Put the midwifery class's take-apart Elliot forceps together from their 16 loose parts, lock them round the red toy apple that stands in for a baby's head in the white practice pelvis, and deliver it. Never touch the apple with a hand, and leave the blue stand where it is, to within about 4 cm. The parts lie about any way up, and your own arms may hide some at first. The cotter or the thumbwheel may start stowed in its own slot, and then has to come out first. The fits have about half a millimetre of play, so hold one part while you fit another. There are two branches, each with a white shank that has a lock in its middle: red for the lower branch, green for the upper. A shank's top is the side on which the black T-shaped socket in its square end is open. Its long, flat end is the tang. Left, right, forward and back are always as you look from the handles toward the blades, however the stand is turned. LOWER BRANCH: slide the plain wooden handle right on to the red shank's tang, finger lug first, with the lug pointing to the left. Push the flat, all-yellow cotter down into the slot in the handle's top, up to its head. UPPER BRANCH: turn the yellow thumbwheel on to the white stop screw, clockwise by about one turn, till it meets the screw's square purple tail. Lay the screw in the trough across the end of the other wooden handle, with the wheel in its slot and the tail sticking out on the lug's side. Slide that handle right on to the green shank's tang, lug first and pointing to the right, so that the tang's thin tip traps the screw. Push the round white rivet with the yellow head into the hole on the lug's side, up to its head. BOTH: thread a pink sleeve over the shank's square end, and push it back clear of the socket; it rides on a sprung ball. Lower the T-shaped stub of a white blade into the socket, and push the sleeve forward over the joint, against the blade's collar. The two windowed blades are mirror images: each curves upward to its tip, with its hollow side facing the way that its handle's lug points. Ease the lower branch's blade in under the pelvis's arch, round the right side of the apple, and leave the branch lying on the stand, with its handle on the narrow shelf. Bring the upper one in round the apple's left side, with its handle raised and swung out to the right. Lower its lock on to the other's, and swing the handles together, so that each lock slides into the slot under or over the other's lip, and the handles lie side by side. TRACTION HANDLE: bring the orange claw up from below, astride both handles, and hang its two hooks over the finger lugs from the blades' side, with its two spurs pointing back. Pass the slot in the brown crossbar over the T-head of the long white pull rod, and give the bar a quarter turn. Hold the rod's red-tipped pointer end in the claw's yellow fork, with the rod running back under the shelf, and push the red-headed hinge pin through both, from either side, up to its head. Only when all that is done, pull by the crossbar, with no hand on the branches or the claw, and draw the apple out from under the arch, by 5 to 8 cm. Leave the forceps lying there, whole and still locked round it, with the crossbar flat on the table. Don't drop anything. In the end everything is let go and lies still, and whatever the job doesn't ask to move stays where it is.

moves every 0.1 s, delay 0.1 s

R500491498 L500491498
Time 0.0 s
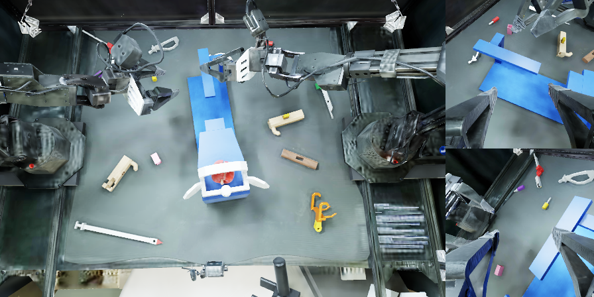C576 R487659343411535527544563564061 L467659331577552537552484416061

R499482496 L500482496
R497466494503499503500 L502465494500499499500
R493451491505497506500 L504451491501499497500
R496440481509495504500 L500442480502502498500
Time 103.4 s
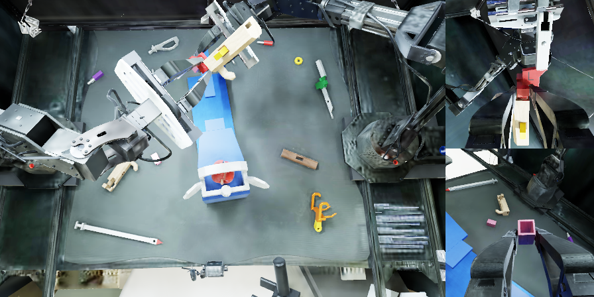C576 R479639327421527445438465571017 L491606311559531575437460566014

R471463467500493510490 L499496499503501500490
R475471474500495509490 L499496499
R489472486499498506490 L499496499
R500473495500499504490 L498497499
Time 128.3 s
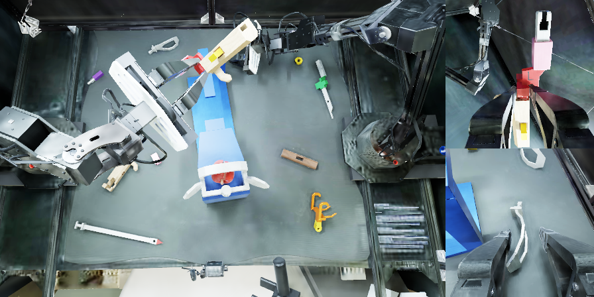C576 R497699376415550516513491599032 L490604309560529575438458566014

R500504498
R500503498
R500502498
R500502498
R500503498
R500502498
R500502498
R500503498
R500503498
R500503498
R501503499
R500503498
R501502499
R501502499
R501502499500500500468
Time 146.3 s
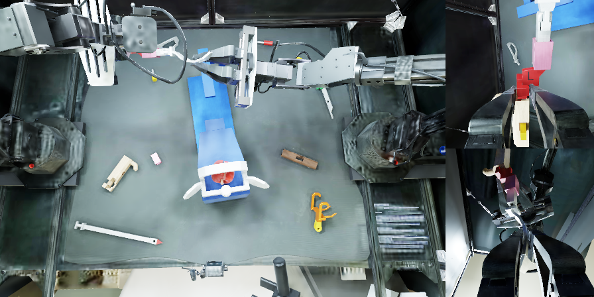C576 R482621322402483502494520402004 L452625334524584549502550413014

R502503505
R501503505
R501503504
R501503504
R501503504
R501503505
R501503504
R501502504
R501499502
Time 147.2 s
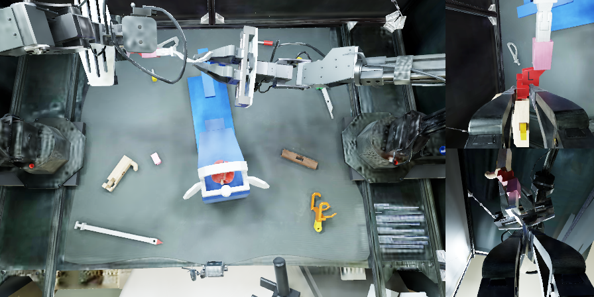C576 R483623323401484503493520402004 L452625334523584549502550413014

R500498501
R500498501
R500498501
R500498501
R500498501
hold
R500498501
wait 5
R500499500500500499533
R501499501500501500533
R500497497501500500524
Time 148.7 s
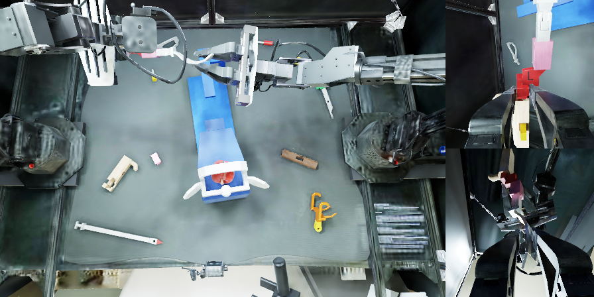C576 R483623326401485506491519402030 L452625334523584549502549413014

R499497491501498501506
R499497491
R498498490501497501500
R498498491
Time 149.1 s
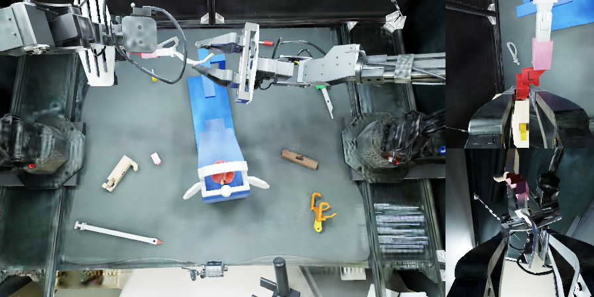C576 R483623326401485506491518402035 L452625334523584549502549413014

R498498490
R498498490
R498498491
R498498491
R498498491
R499497491
R499499493
R499499494
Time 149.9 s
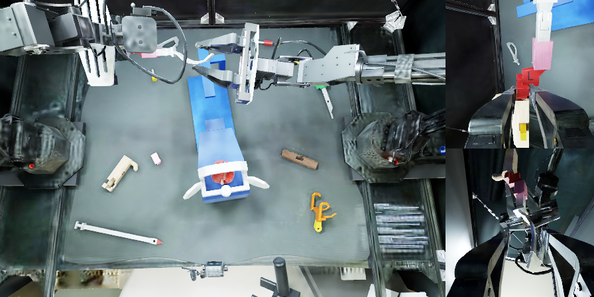C576 R483623325401484505492519402035 L452625334523584549502550413014

R499499495
R499499495
R499499495
R499499495
R499499495
R499499495
R499499495
R499499497
R499499497
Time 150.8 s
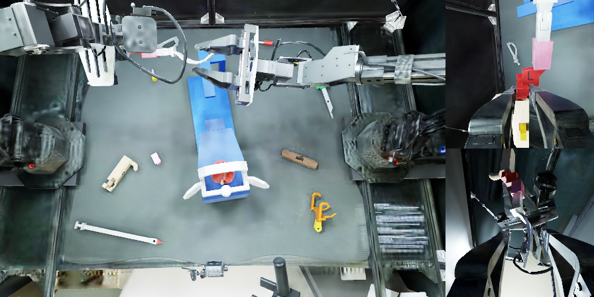C576 R483623324401484504492519402035 L452625334523584549502550413014

R500499498
hold
R501507503
R503515506
R498520510504497504500
R493522515507495508500
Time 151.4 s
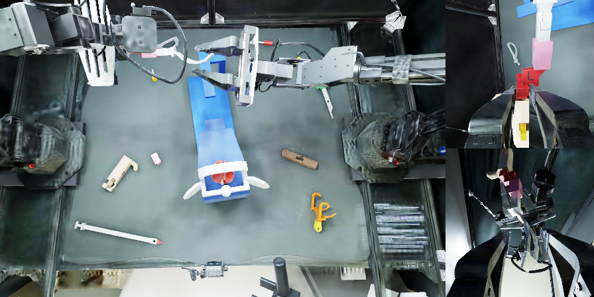C576 R483624324402482502494520402035 L452625334523584549502550413014

R486517516512491514500
R481509515515489518500
R479503514515489518500
R478501511514490516500
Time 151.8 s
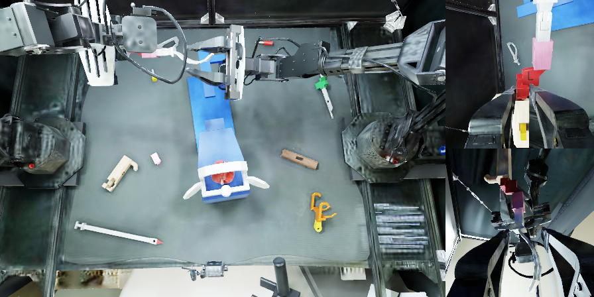C576 R477629328407467488501532405035 L452625334523584549502550413014

R476497508512492514500
R475495507510493513500
R476492504508495511500
R477491503507496509500
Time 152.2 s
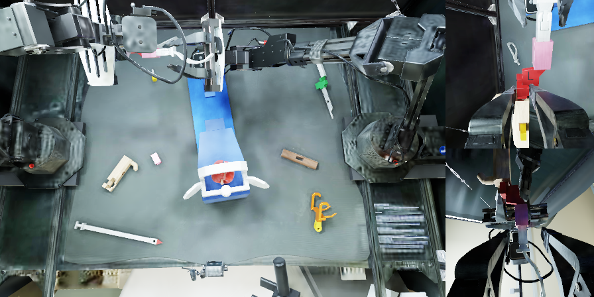C576 R468629330415454473504544410035 L452625334523584549502550413014

R480487498505498505500
R481484494503500503500
R488487493
R494493495
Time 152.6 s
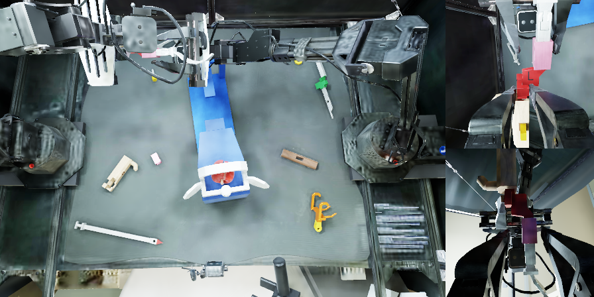C576 R461625329419451468504550413035 L452625334523584549502550413014

R498496500
R499497502
R500496502
R500497502
R500496501
R500497501
R500496502
R500497501
R500497501
R500496501
R500497500
R500497501
R500497501500500501464
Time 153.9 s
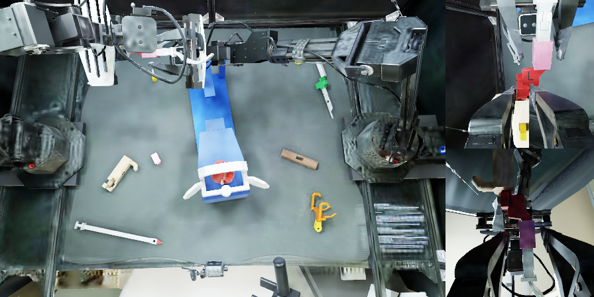C576 R461625329419451469504549413035 L452625334523584549502550413014

R500496500500500501464
R500498501500500500478
R500498501500500500483
R501498502500501500483
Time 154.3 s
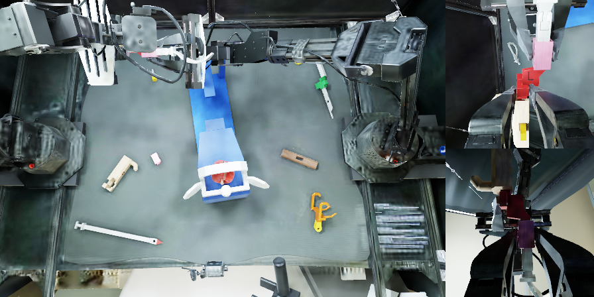C576 R460624328419450468504549413017 L452625334523584549503550413014

R501498501500500501483
R501498502
hold
R501497502
R500498501
R500498501
R501497501
R501498501
R501498501
R501498501
R501498501
R501498501
R500497501
hold
R500498500
R504497500
R507497499
R510496499
R512496499
R514496500
R514497499
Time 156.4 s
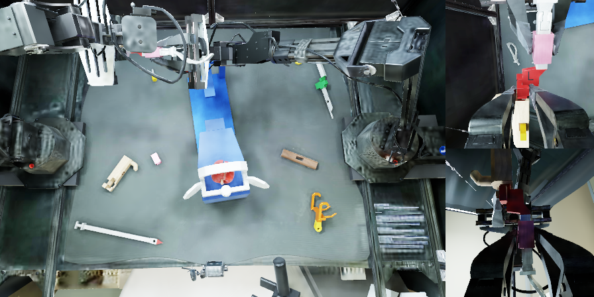C576 R463624328420450468504548413017 L452625334523584549502550413014

R514496499
R514496499
R514496499
R514497499
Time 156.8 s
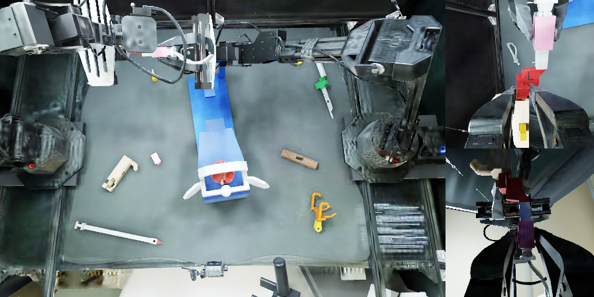C576 R467623328420450468504548412017 L452625334523584549502550413014

R510497499
R507497500
R504499500
R504498500
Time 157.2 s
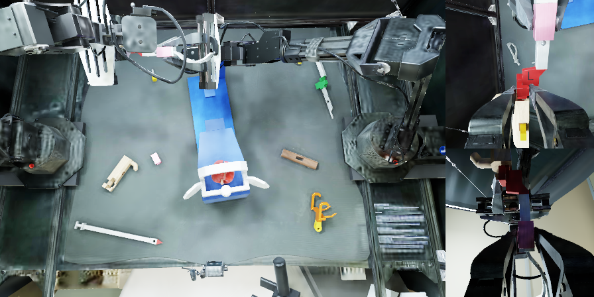C576 R468623328420450468504548412017 L452625334524584549502550413014

R504498500
R504498500
R504498500
R504498500
R504499500
R503499501
R503499502
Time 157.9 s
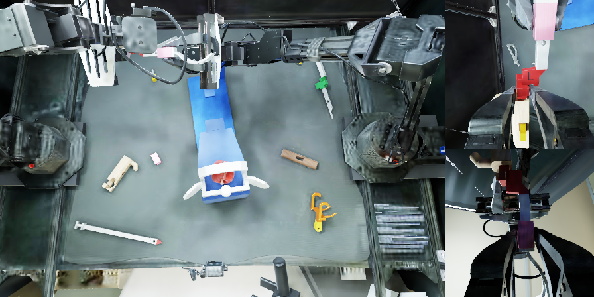C576 R469622327419450468504549413017 L452625334524584549502550413014

R503499501
R502500502
R502499502
R502500502
R502500502
R502500502
R502499501
R502500502
R503499502
R502500502
R501500501
R500500500
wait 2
R500500500500500500516
R500500500500500500516
R500500500500500499513
hold
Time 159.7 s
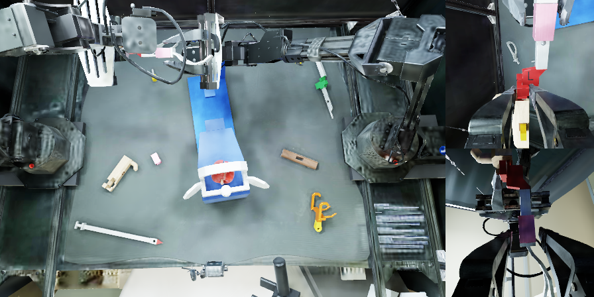C576 R469622327420450468504549413031 L451625334523584549502549413014

R499502500 L502500499
R499504500
R499503500
R499504500
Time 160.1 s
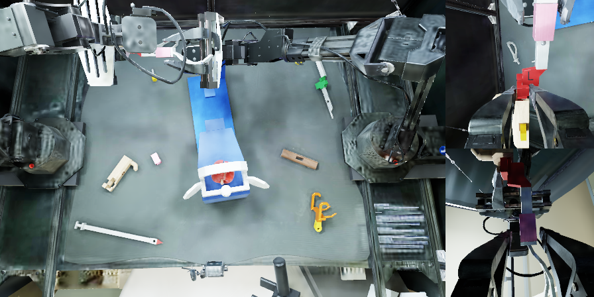C576 R469621327420450468503549413031 L452625334523584549502550413014

R499504500
R498504499
R498504499
R504510504 L500500500
R510517507 L500500500
R515523510501501498500 L500500500
R517527511503502498500
R516528505512506498528 L500499500
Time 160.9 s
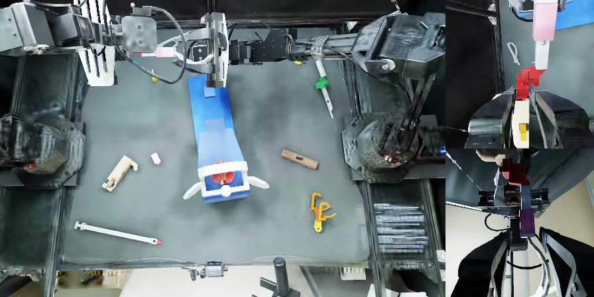C576 R474625330419450468502551414031 L452625334523584549502550413014

R514526497520510498528 L500499500
R516525492526512499516
R518524488530513499500 L500499500
R520524488533512500500 L501498500
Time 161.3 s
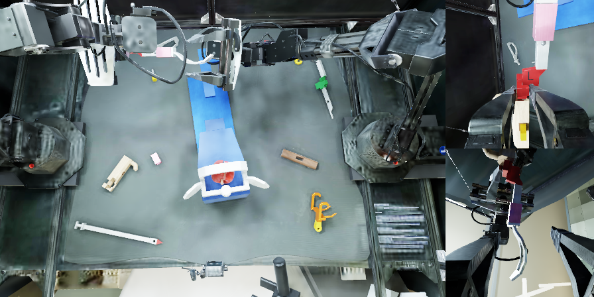C576 R480633328415459466490575435058 L452625334523584549502550413014

R520525489533512500500 L501498500
R522526489534510500500 L507503499500505503490
R522527488534510499500 L513507498500510507490
R522528488534508500500 L522512498499517511490
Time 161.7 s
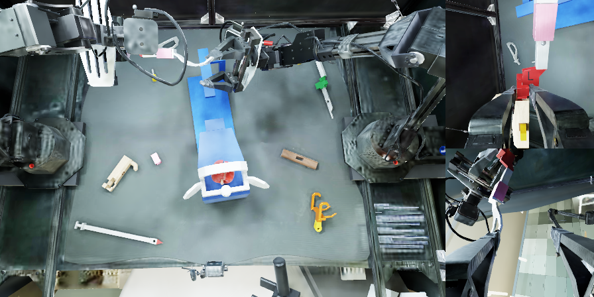C576 R489639325412472463479595476058 L453627334522585548495550413014

R522529487534507500500 L528515498498520514490
R523530487534506501500 L534519498497525516490
R524530487535505501500 L537521498496527517490
R524530487535503501500 L539523498495529516490
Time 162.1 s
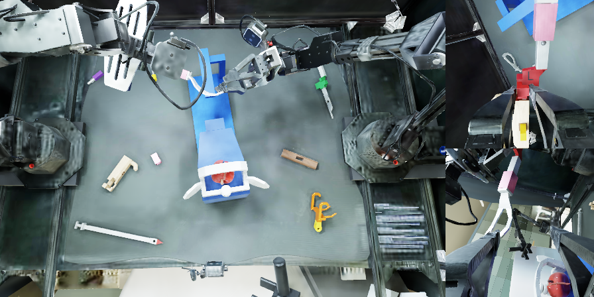C576 R496645321410482461474595517058 L462633333518590540464544418014

R524531487534502500500 L539525498494530516490
R525531487534501501500 L539526498494531515490
R525531487534500501500 L538526498493530513490
R526531487534498501500 L537527497492531512490
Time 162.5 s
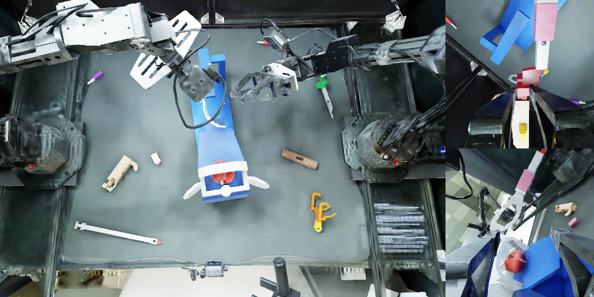C576 R506653316409497458469571563058 L477645333511596527423525441014

R526531486534498501500 L537528497491532511490
R526532487534496502500 L535529497491532509490
R526532487533495502500 L534530496490532508490
R524531487530495501500 L531529496490531506490
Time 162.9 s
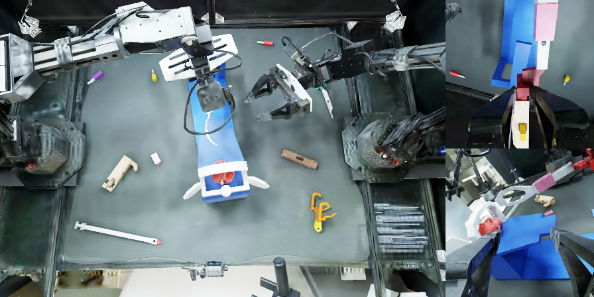C576 R515661312411510456461532586058 L490657333505599513403508476014

R523529488527495501500 L529528496490531505490
R520526489522495500500 L523522497491526503490
R517523492517495499500 L519517497492521502490
R510517494508497498500 L509507490494512500490
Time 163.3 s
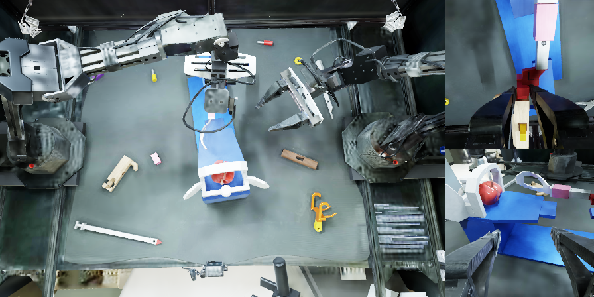C576 R521666309412518456455503589058 L498668333501600503400501507014

R505513497501499497500 L501500483496506498490
R503511498498500496500 L499495485498503498490
R502511498497500496500 L499490488499502498490
R501507499498501498500 L500485490499502497490
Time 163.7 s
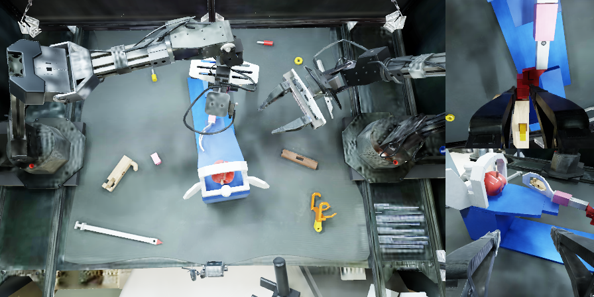C576 R523667309413520455454496589058 L499673331500600500401500513014

R500504500499501499500 L499485492499502497490
R500505500 L499487493498501498490
R501507500498500497500 L498489492
R501509499497500496500 L498490492
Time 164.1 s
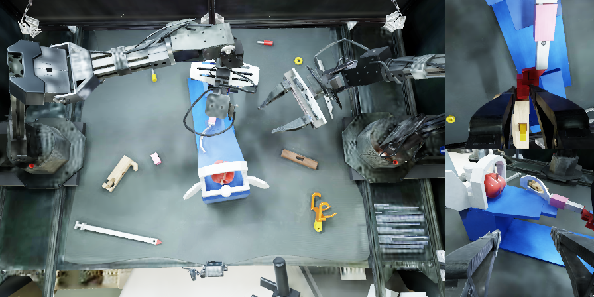C576 R523666309413520456454494589058 L499673330499600500401499514014

R501509499497500497500 L498488493
R500509500497501497500 L499486493
R500509499497500497500 L499486493
R500509500497501496500 L499485494
R500509500497501496500 L499486494
R500509499497500497500 L499486494
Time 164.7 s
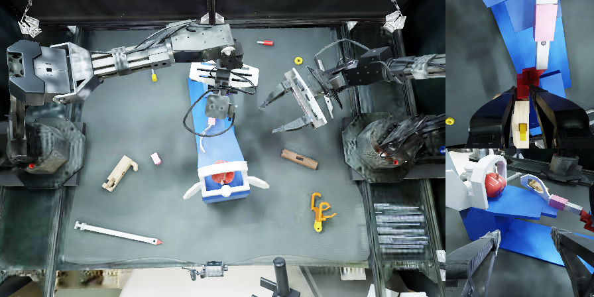C576 R523666309412520456454493589058 L498674330499600500401499514014

R500509499496500497500 L499486494
R501510499496500497500 L499485494
R500510499496501496500 L499486494
R500510499497500496500 L499486494
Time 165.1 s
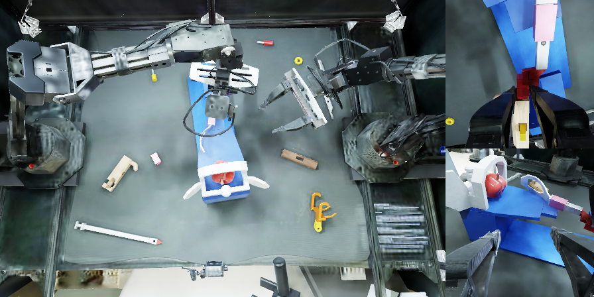C576 R523666309413520456454494588058 L498674330499600500401499513014

R500510499497500497500 L499486494
R500510499497500497500 L499486494
R500509500497501497500 L499488495
R500509499496500496500 L499489495
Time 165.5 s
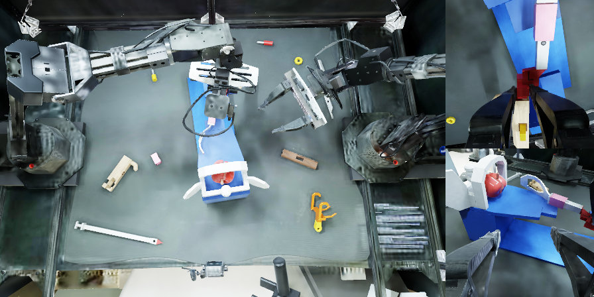C576 R523666309413520456454494588058 L498673330500600499401500513014

R500509499497500496500 L499489495
R500509499497500497500 L500489495
R500509500497501497500 L500489496
R500509499497500497500 L500489495
R500509499497500497500 L500489495
R500509499497500496500 L500489495
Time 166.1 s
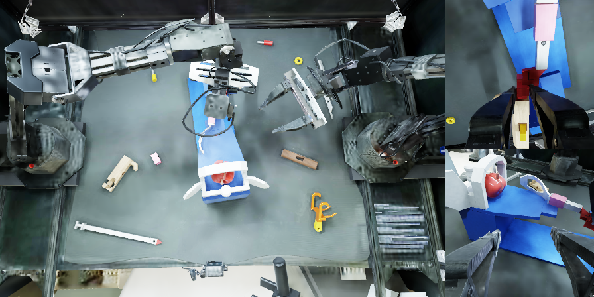C576 R523666309413520456454494588058 L498673330500600499401500513014

R500509499497500497500 L500491496
R500509499497500497500 L500492496
R500509500497501497500 L500492496
R500510499497501496500 L500492496
R500509499497500497500 L500492497
R500509499497500497500 L500492496
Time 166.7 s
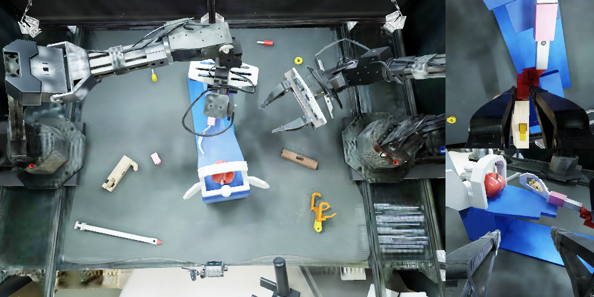C576 R523666309412520456454494589058 L498672330500600499401500513014

R501509499496500497500 L501492496
R500509499497500497500 L500493496
R500510499497500496500 L500493496
R500510499497500496500 L500493496
